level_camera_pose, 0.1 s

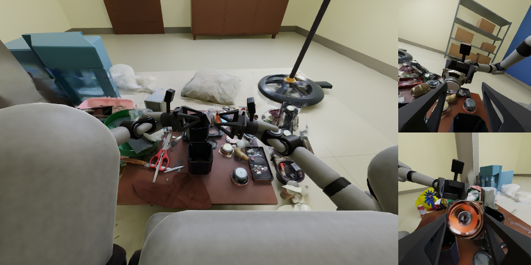R 84 381 437, -97 -7 24, 24 9 97, 64. L -1 356 428, 98 -18 -7, -12 -33 -94, 60. Base. Camera 578, 0 72 70, 100 -1 0
R521595359403493524524509597064 L500589357598482493488467406060 B500500500

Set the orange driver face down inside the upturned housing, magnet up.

R520592358404483521520508598045
